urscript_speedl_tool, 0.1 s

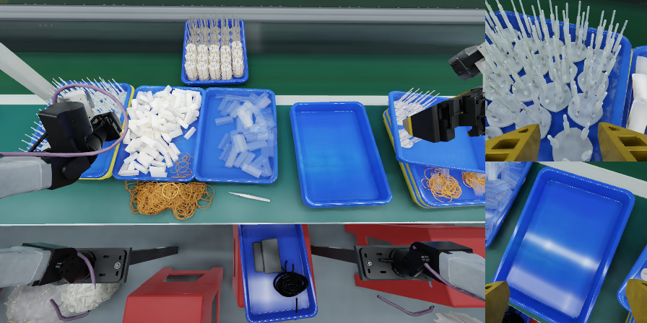R 351 315 218, -33 84 44, 89 13 43, 83. L -401 491 321, -30 51 80, 94 1 35, 43. Camera 576, 1 93 37, 100 -1 0

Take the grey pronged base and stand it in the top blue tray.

speedl(in_tool([0.000, 0.000, 0.000, 0.00, 0.00, 0.00]), a=5) # right
rq_move(31) # right
speedl(in_tool([0.000, 0.000, 0.000, 0.00, 0.01, 0.02]), a=5) # left
rq_move(138) # left
